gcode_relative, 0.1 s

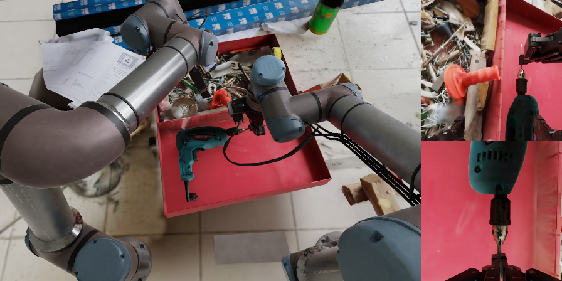R 403 -82 90, 1 -1 -100, 98 18 1, 5. L 496 76 164, -42 -33 -84, -84 -20 50, 87. Camera 3 56 944, 38 0 -92, -2 -100 -1

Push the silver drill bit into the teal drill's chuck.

T1 G91 G1 X-0.1 Y1.1 Z0.0 A0.0 B0.0 C0.0 S45.0
T2 G91 G1 X0.0 Y0.0 Z0.0 A0.0 B0.0 C0.0 S87.6
